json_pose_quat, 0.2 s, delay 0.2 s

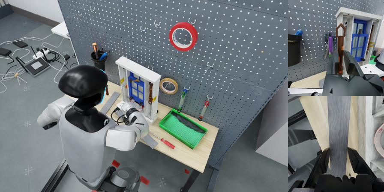R 257 32 48, 9 25 -97, 96 -27 2, 45. L 282 186 239, 89 -39 23, -40 -92 0, 14. Camera -223 -360 1014, 55 32 -77, 51 -86 0
{"right": {"position": [0.257, 0.032, 0.048], "rotation": [0.072, -0.789, -0.600, -0.110], "gripper": 0.045}, "left": {"position": [0.282, 0.186, 0.239], "rotation": [0.162, 0.608, -0.127, 0.767], "gripper": 0.014}}

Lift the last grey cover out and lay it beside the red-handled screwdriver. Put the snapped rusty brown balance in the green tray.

{"right": {"position": [0.261, 0.030, 0.029], "rotation": [0.077, -0.791, -0.597, -0.110], "gripper": 0.000}, "left": {"position": [0.282, 0.186, 0.240], "gripper": 0.000}}
